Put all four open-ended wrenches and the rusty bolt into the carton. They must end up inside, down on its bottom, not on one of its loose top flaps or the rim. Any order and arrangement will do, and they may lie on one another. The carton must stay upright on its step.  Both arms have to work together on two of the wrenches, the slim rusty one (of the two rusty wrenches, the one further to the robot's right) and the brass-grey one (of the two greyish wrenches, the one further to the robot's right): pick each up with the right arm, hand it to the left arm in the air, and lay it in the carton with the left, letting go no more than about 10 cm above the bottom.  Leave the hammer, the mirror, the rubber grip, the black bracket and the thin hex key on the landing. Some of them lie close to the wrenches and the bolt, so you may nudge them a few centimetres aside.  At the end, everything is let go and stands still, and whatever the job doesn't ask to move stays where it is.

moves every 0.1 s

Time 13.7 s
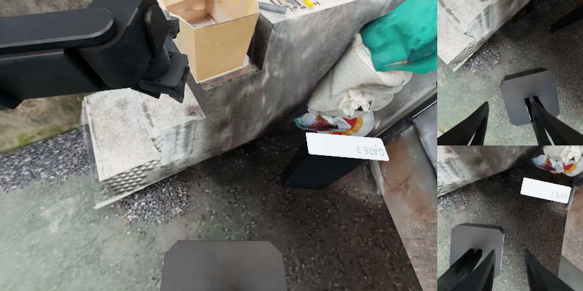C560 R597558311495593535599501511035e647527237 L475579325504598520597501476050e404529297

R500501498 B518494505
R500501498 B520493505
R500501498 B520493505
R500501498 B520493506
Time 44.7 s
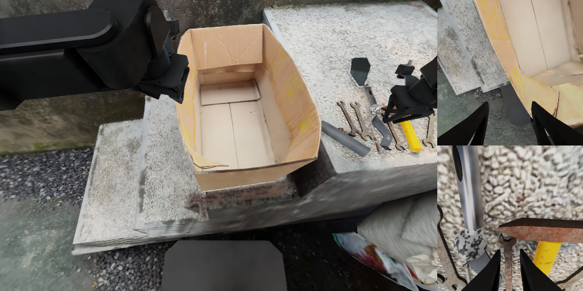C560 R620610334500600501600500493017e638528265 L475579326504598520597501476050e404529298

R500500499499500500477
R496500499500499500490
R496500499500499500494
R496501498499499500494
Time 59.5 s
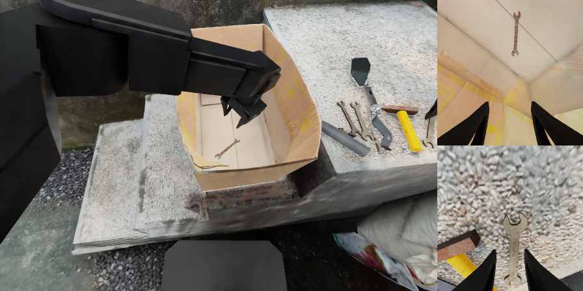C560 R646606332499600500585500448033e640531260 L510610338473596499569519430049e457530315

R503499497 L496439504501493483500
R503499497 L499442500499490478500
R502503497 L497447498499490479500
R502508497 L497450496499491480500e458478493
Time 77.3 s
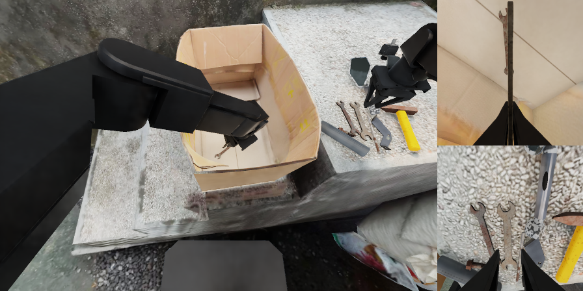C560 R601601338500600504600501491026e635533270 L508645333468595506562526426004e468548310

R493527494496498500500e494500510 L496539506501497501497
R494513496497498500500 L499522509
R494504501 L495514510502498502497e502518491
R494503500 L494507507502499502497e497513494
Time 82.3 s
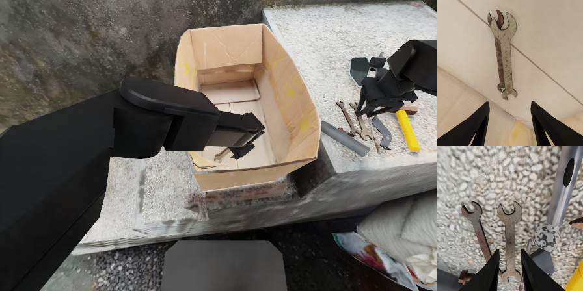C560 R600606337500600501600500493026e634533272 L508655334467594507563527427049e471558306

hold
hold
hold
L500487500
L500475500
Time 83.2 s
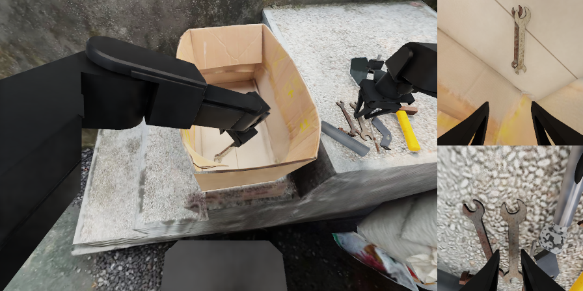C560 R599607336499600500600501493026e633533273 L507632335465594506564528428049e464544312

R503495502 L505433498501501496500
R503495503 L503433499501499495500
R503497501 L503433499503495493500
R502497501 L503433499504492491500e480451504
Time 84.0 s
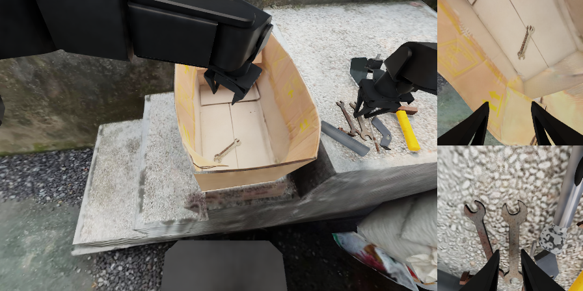C560 R599607337499600500600501493026e633530274 L502587335484598510586519452049e441515314

R505504501 L454476479505489488500e437486484
R505506500 L448482477505488488500e432491478
R505506500 L446482479506490490500
R504507499 L451484479505490489500
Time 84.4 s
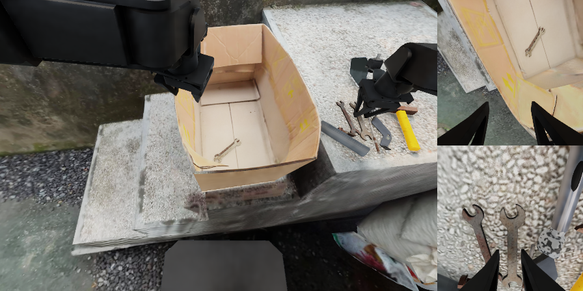C560 R599608337499600502600501493026e633530274 L481580329497599517596508472049e417513306

R503508499 L462489480503492491500
R502507499 L470495481502495493500
R502505499 L486497489501498496500
R503504499 L496497494
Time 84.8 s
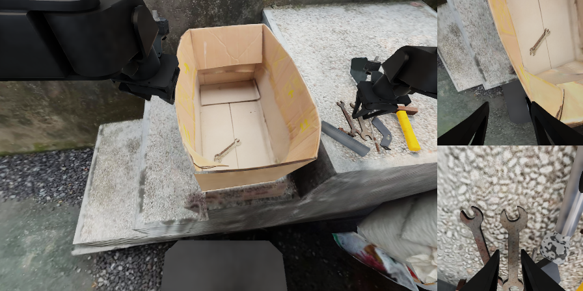C560 R599609337499600502600501494026e632531274 L470578324502598519598502480049e402516297

R503503499 L502498497
R503503499 L502498498
R503503498 L502498498
R503503498 L503499498
R503502499 L503499497
R503502499 L502498498
R503502499 L502499497
R503502499 L503499497
R503502499 L503498497
R502502499 L503499497
R502502499 L502498498
R501501499 L502498498
R501501499 L503499498
R501501499 L503499498
R501501499 L502498498
R501502499 L502498498
R501501499 L502499498
R501502499 L503499498
R501502499 L503498498
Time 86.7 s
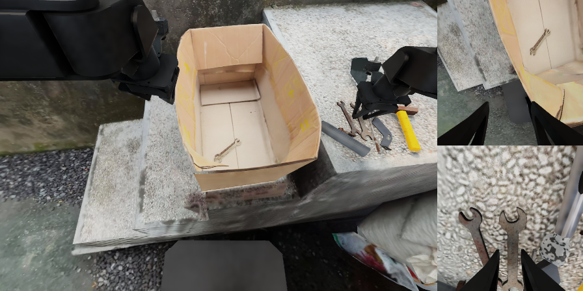C560 R599609337499600501600501493026e632531274 L470578324502598519598501480049e402516297

R501501499499500499475 L502498498
R501501499499500499475 L502499498
R497501499500499500488 L502499498
R497501499500499500490 L503498498
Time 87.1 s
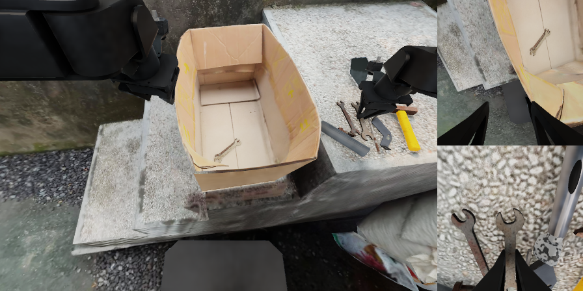C560 R601610337500600501600500492011e632530274 L470578324502598519598501480049e402516297

R497501498500499500490 L502499498
R497502498500499500490 L502499498
R497501498 L502498498
R497502498 L503498498
R497502498 L503499498
R497502499 L502498498
R497501499 L502499498
R497502498 L502499498
R496501498 L502498498
R497501498 L502499498
R497502498 L503499498
R497502498 L503498498
R497502498 L502498498
R496493499 L502499498
R495485499500498500491 L502499498
R489470502500495500491 L503499498
R483456506502493500491 L503499498
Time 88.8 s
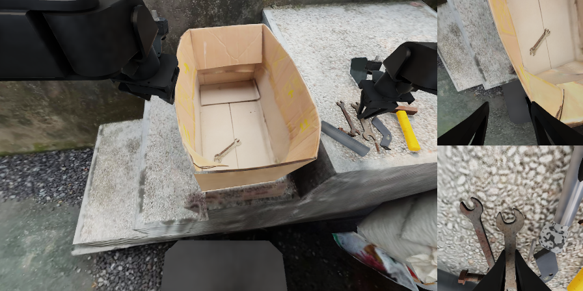C560 R598605336500600497600500494010e632529275 L470578324502598519598501480049e402516297

R471451512504490499491 L502498498
R461456511503487499491 L502499498
R445470510501484499491 L502499498
R435478510501483499491e472482535 L502498498
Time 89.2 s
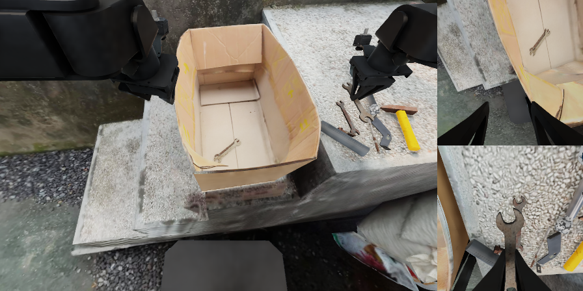C560 R584592339501600497600499509010e627523282 L470578324502598519598501480049e402516297

R431484509501483500491e466482539 L502499498
R433484508501484499491 L503499498
R433489507501485499491 L503498498
R432492506500484499491 L502499498
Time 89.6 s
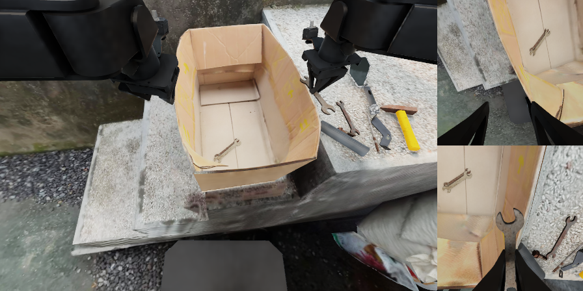C560 R557590341503600496596499529010e612520297 L470578324502598519598501480049e402516297

R434489508500485499491e451485533 L502498498
R437487512501486499491e448480531 L502499498
R442487515502487498491 L503499498
R442492513501488499491 L502498498
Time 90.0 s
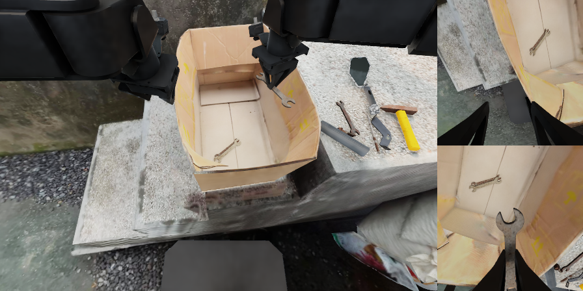C560 R531587344504600496587498549010e592516308 L470578324502598519598501480049e402516297

R453507510500488499491 L502499498
R462516509500488499491e457496513 L502498498
R481535507500490498491e467505509 L503498498
R494548506500489496491 L503499498
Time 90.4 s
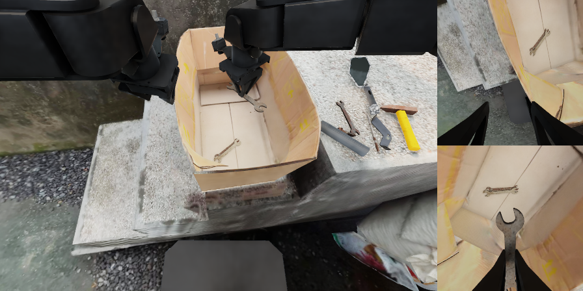C560 R516597345506600495576499565010e576519313 L470578324502598519598501480049e402516297

R501556507501492498491 L502499498
R505566503499495498491 L502498498
R505566500499497498491 L502499498
R503562504 L503499498
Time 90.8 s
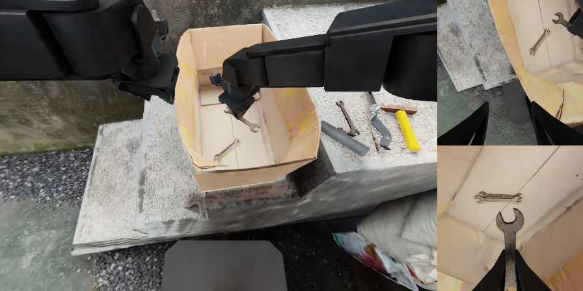C560 R516623345506600495570499571010e569534313 L470578324502598519598501480049e402516297

R503560505 L502498498
R504562505 L502499498
R505559505 L502499498
R506554505501501497491 L503499498
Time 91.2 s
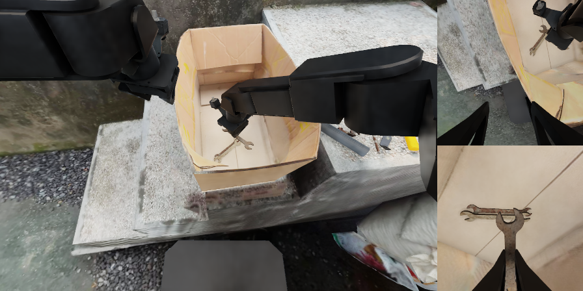C560 R515648345506600494569500572010e560549310 L470578324502598519598501480049e402516297

R506542507501501497491e477533487 L502498498
R506533509502502498491e479528487 L502499498
R504521507501505501491 L502498498
R504511508502503499491 L503498498
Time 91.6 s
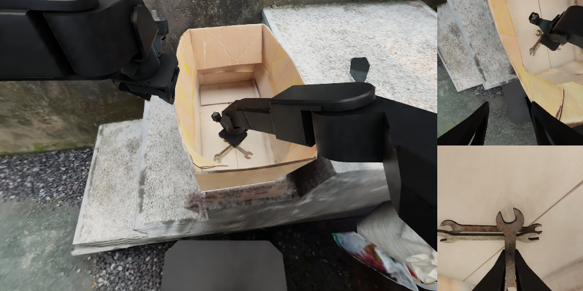C560 R517661344508599494570499572010e552560306 L470578324502598519598501480049e402516297

R501502508 L503498498
R500497507 L502499498
R499496505 L502499498
R499496505 L502498498
R499496505 L503498498
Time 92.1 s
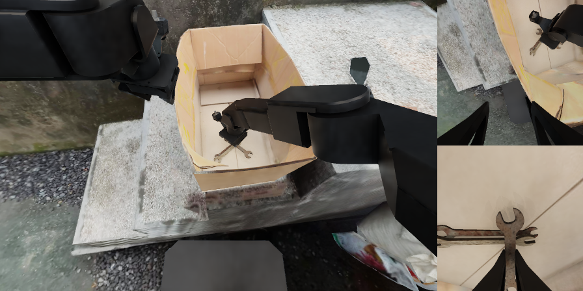C560 R517662345509600495571498571010e550561305 L470578324502598519598501480049e402516297

R499496504 L503498498
R498496504 L502499498
R498496504 L502499498
R498496504 L502499498
R499496504 L502498498
R498496504 L502499498
R498496504 L502499497
R498496504 L502499497
R498496504501500501522 L502499497
R498496504501500501522 L502499498
R499496504501500500518 L502499498
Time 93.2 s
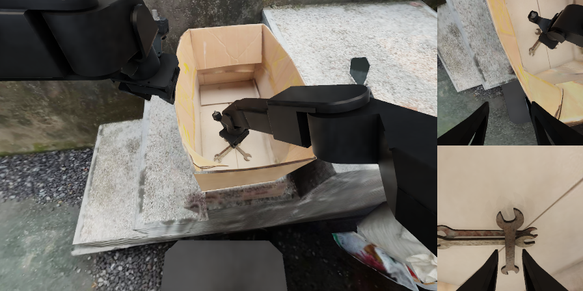C560 R517662346508600495571498571029e550561305 L470578324503598519598501479049e402516297

R499496504 L502500499
R498496504
R498496504
R498496504
R499483504
R499471504
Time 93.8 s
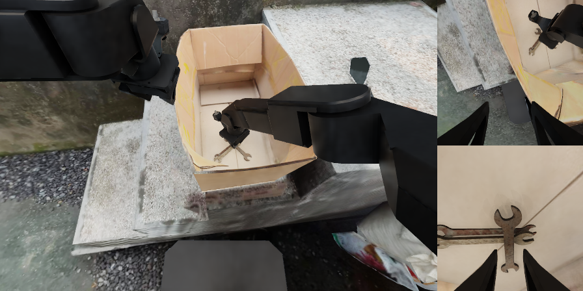C560 R517661345510599495572496570031e552559306 L471578324503598519598501479049e402516297

R495451503500497503500
R497438507501498503500
R495429506502498504500
R492427501501498503500e537463508
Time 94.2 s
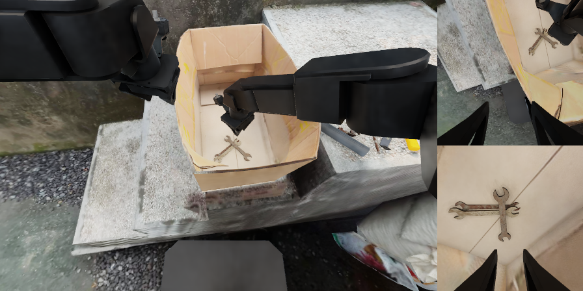C560 R519639347511599495572496569031e565547311 L471578324503598519598501479049e402516297

R491426498500499503500e533465506
R491427500502500504500
R495425502503503504500
R496424503503505504500
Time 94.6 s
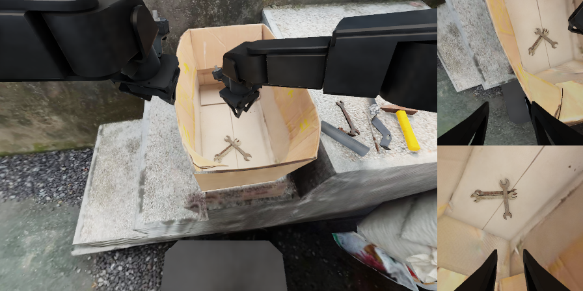C560 R518613346510599494576497565031e574533313 L471578324503598519598501479049e402516297

R498427501503507504500
R500430500503509504500e515451500
R512443498503509503500e521454496
R528453502506508500500
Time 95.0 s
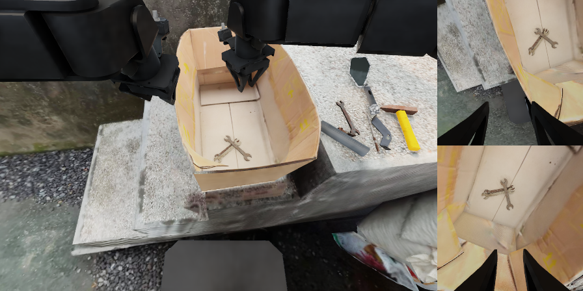C560 R520589347505600496585497553031e581518312 L471578324503598519598501479049e402516297

R546478494503510501500
R556493488501511502500
R562498488501511502500e552486476
R563501488501511502500e550487473
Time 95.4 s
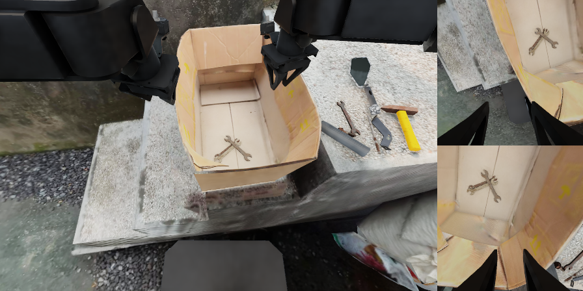C560 R542588344502600496593499538031e600514304 L471578324503598519598501479049e402516297

R567500490502510499500
R566500491503511501500
R566502489502511501500
R566503488502511501500
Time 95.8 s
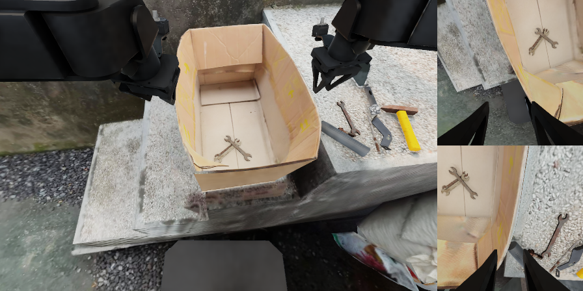C560 R568588342501600499598499522031e617513292 L471578324503598519598501479049e402516297

R562508488501511501500
R558512487500510501500
R545519491501508500500
R536524495501507499500
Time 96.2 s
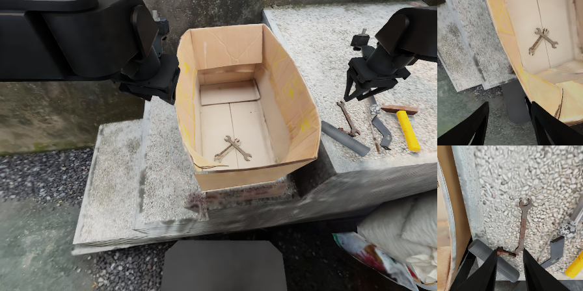C560 R587594339499600501599501510031e628515282 L471578324503598519598501479049e402516297

R522528496500504499500
R514528497
R508521498
R506516500
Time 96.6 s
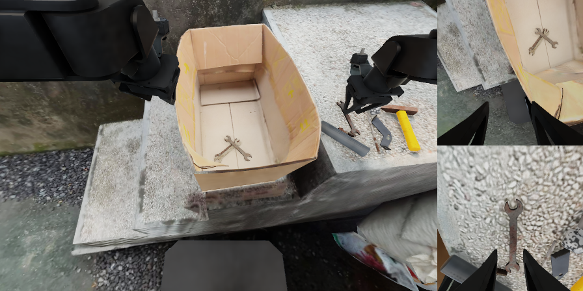C560 R591604337500600501600500508031e628519281 L471578324503598519598501479049e402516297

R503507501
R501502501
R500499502
R500498502
R500499502
R500498502
R500498502
hold
R500498502
R500498502
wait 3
R502502501
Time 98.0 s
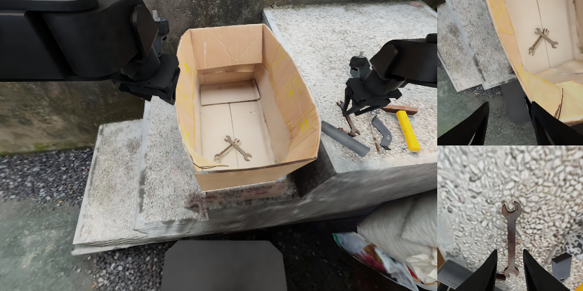C560 R591606337500600501600500507031e628520281 L471578324503598519598501479049e402516297

R503505501
R505507500
R504509498
R503510498
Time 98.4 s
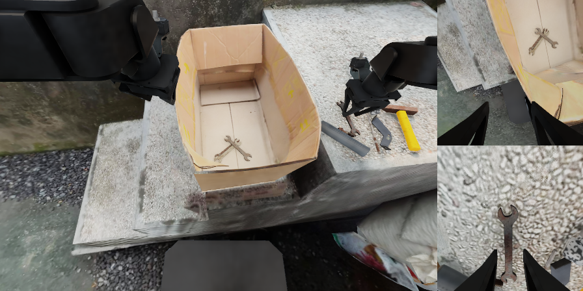C560 R592608338499600501600500507031e628521281 L471578324503598519598501479049e402516297

R502510498
R501507498
R501504498
R501502499
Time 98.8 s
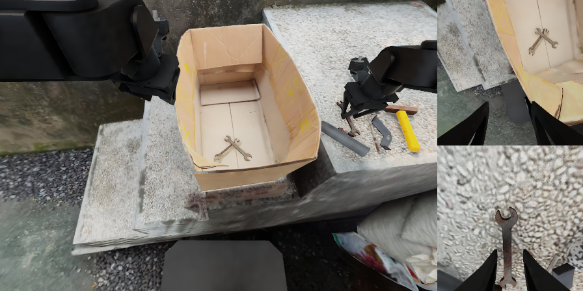C560 R592609338500600501600500507031e628522282 L471578324503598519598501479049e402516297

R501502499
R501502499
R501502498
R500502498
R500502498
R500502498
R500502498
R500502498
R500502498
R500502498
R500502498
R500501499499500500470
R501501499499500500470
R500501498499501500483
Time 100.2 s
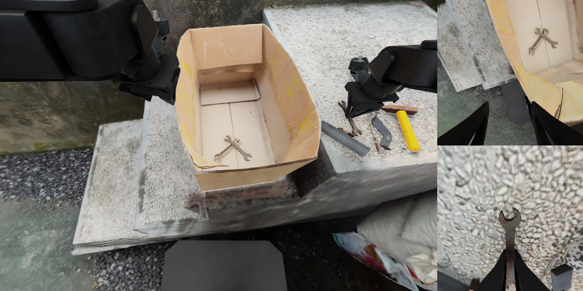C560 R593609338500600501600500507008e628522282 L471578324503598519598501479049e402516297

R500501498499501500493
R499501498499500501493
R499501498499500501493
R500501498
R500501498
R500501498
R500501498
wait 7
R501493498
R501485498
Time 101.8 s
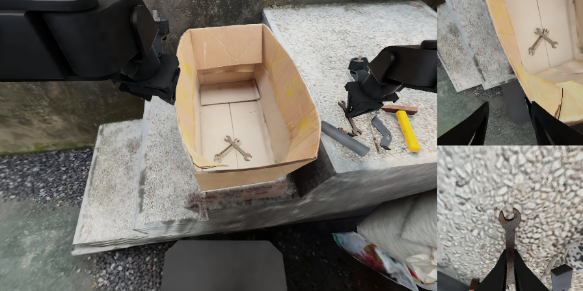C560 R593609338500600500600500507008e628521282 L471578324503598519598501479049e402516297

R500467499
R500452501
R494439507504499501493
R488439506504498501493
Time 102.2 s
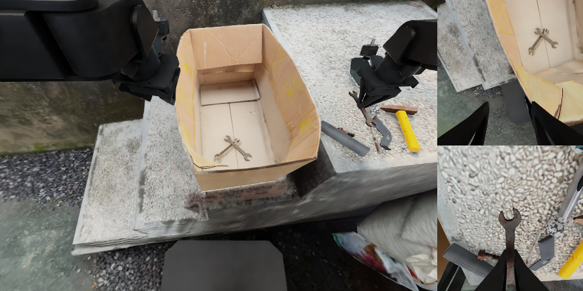C560 R593595337501600497600499506008e629515280 L471578324503598519598501479049e402516297

R471451505504494502493
R460460505503491502493
R444475505502488502493
R430482508503486503493
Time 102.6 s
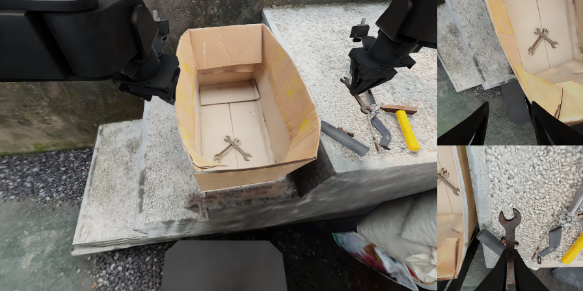C560 R579586338501600498599499516008e625511285 L471578324503598519598501479049e402516297

R425488505502484503493
R426490504502485503493
R428491504502486503493
R428492503501486503493
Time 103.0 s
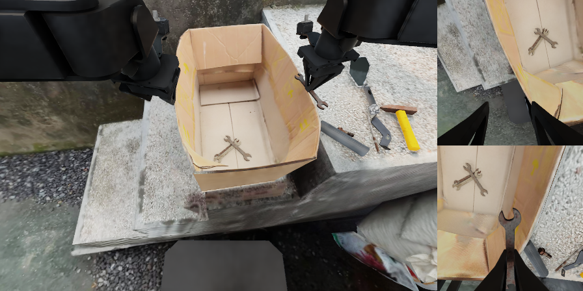C560 R552586339500600499594501535008e610512298 L471578324503598519598501479049e402516297

R430493503500487502493
R432493505500488502493
R435495507501489503493
R438497507501489503493e451496520
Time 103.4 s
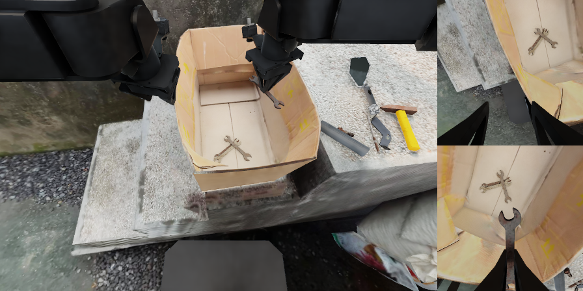C560 R529586340499600498587502550008e593513308 L471578324503598519598501479049e402516297

R450509506500489502493e457500516
R463519508501489500493
R482536508501491500493
R494551506501492500493
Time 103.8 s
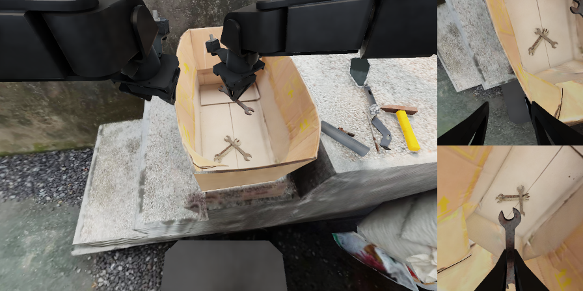C560 R511598340495600497575506566008e578519313 L471578324503598519598501479049e402516297

R501559502499494499493
R502559504500495499493
R502558506
R503559506e487543495
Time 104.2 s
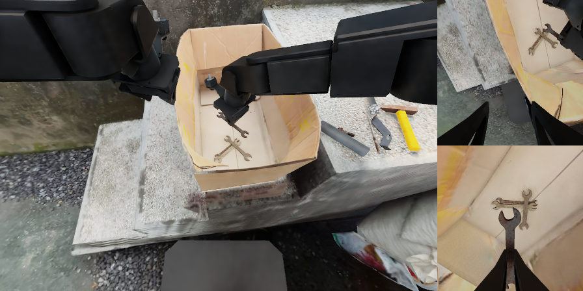C560 R511624340496600496569506572008e572535313 L471578324503598519598501479049e402516297

R504560506e485545492
R501560505
R499551510
R501546512
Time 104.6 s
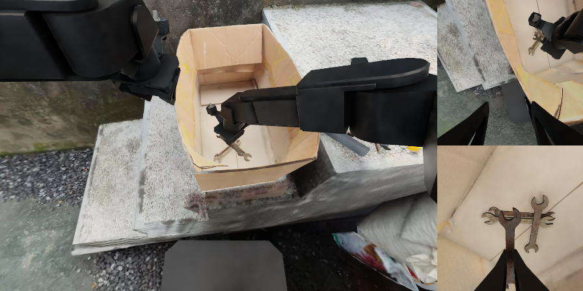C560 R509649338494600495569508571008e565552309 L471578324503598519598501479049e402516297

R505537512502502498493
R507532510502502498493
R506520509e488516492
R504510510e492510495
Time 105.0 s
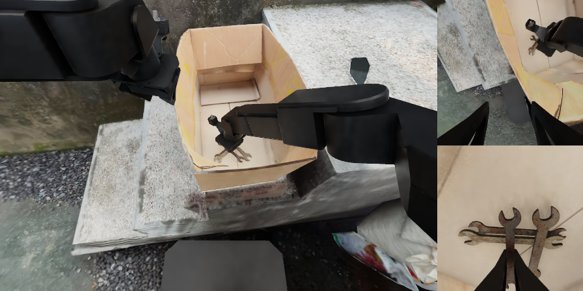C560 R511663339496600496569505572008e557561306 L471578324503598519598501479049e402516297

R500500509
R498494511
R496491510
R496491509
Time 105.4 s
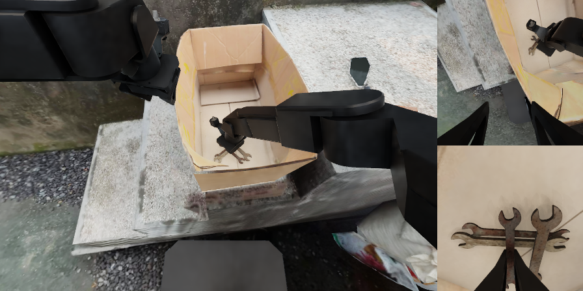C560 R512664339497600495570506571008e557562305 L471578324503598519598501479049e402516297

R496491509
R496491509
R496491509
R496491509
R496491509
R497493506
R498494505
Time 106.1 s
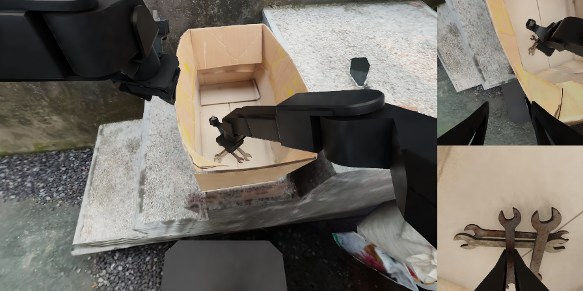C560 R511664339496600496571506571008e557562305 L471578324503598519598501479049e402516297

R498494505
R498494505
R498494505
R498495505
R499496504
R499498501
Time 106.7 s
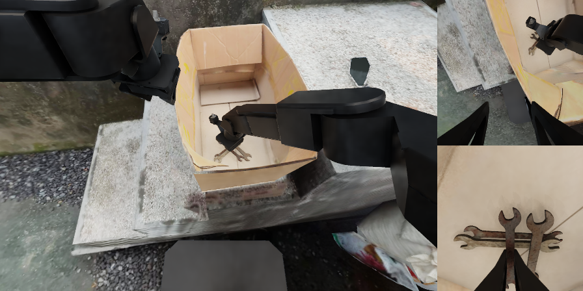C560 R511663341496600497571505570008e557562305 L471578324503598519598501479050e402516297

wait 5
R499499500500500500514
R499499500500500500513
R500499500500500500511
hold
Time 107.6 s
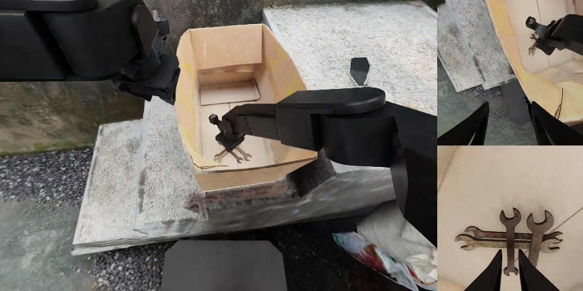C560 R511662341496600497571505570019e557561305 L471578324503598519598501479050e402516297

hold
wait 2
R500487500
R500474500
R499455500
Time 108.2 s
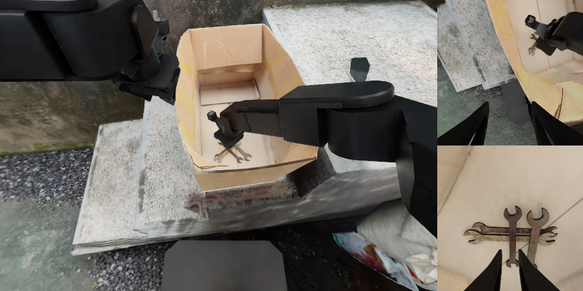C560 R510656341497600498571504570019e560558307 L471578324503598519598501479050e402516297

R503445500
R500438497
R496434494498498503500e533471505
R495433492498497503500e530472503
